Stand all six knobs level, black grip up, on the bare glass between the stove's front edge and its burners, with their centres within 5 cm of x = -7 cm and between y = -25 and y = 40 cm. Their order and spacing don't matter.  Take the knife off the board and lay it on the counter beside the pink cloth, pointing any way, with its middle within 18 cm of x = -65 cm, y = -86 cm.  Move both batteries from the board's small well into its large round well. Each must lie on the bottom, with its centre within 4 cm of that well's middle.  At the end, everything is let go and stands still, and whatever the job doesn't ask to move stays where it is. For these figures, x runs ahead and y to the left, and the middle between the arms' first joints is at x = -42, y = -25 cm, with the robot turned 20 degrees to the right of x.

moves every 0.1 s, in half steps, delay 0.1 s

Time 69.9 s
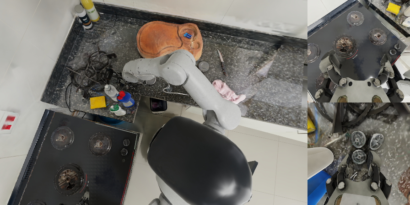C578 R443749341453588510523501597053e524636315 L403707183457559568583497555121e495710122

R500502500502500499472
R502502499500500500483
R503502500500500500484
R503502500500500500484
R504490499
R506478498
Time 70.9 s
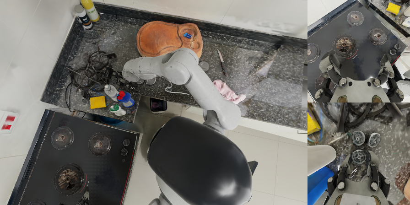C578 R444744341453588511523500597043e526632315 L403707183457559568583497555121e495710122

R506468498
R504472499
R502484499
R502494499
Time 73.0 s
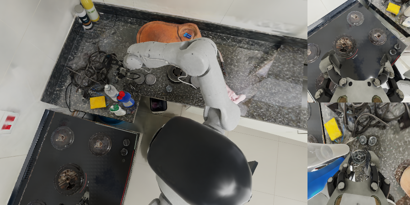C578 R446721341445583494522521595043e540622319 L403707183457559568583497555121e495710122

R498466504492500506490
R498468504494500505490
R495468504494502505490
R496468501492502506490
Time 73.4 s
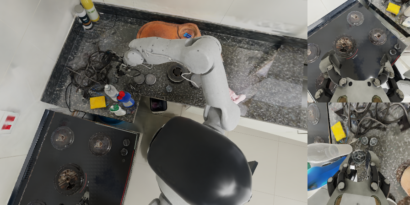C578 R446715341442581490521527594043e544621321 L403707183457559568583497555121e495710122

R497466502490500507490
R498466504491500504490
R498466504492500506490
R497466502492500506490
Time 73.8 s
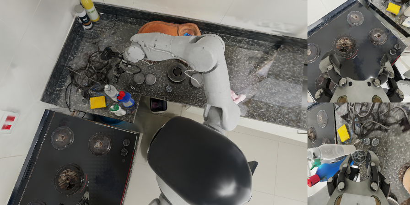C578 R446709341440578484520534592043e547621322 L403707183457559568583497555121e495710122

R500468503492500506490
R497470502494500505490
R497470500492502506490
R496468498490502507490
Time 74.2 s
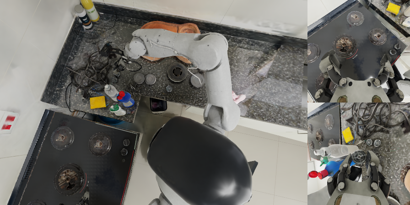C578 R446703341437575480519540590043e550621324 L403707183457559568583497555121e495710122

R499468496489500506490
R498468497491500504490
R497466500492500506490
R499466498490500507490
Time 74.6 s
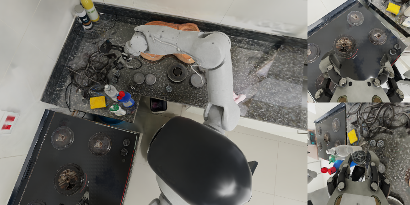C578 R446697340435571475518547586043e552621325 L403707183457559568583497555121e495710122

R499468498490500507490
R498468494492500506490
R498468491490500507490
R497468490489500506490
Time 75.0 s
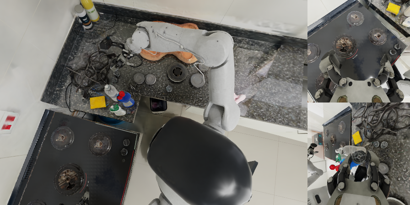C578 R445691339432566470516554583043e555621326 L403707183457559568583497555121e495710122

R500472487489500506490
R499470488490502507490
R499472488489500506490
R498480491492500503490
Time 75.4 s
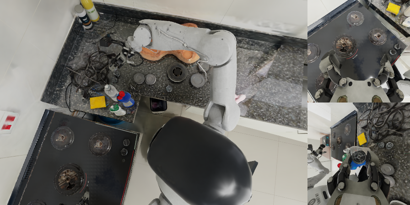C578 R445685336429561465513561578043e558621327 L403707183457559568583497555121e495710122

R498482491494500505490
R501478484492500506490
R500476480489500506490
R499474478488500507490
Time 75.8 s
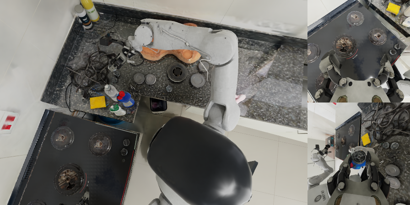C578 R445681333427556461511566575043e560621328 L403707183457559568583497555121e495710122

R500476480489500506490
R500476480489500506490
R500484487494500505490
R501488484494500505490
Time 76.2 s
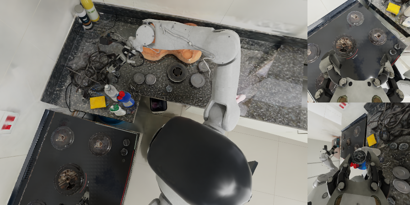C578 R445677330425550457509572569043e563621329 L403707183457559568583497555121e495710122

R499486478491500504490
R498482474489500506490
R499482476489500506490
R501482474491500504490
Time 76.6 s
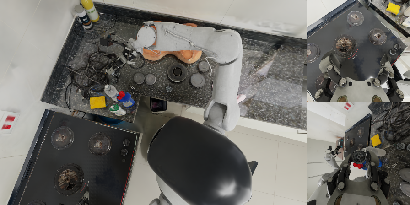C578 R445674325423545454506576564043e564622329 L403707183457559568583497555121e495710122

R501482474491500504490
R500486480492500506490
R500490480492500506490
R501488474491500504490
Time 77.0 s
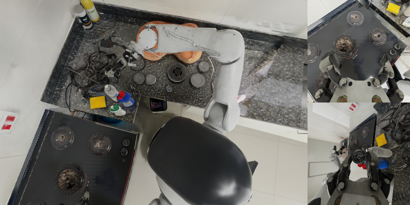C578 R445671321422539452504580559043e566622330 L403707183457559568583497555121e495710122

R500488470491500504490
R498488471491500504490
R500488470491500504490
R500488470492500506490
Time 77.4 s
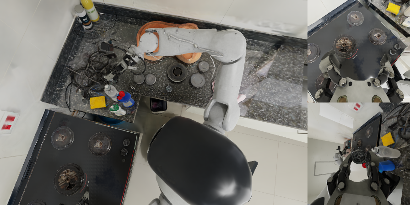C578 R445669315421534449501584554043e568622330 L403707183457559568583497555121e495710122

R501488472492500506490
R500492480492500503490
R499492478492500503490
R500492473494500505490
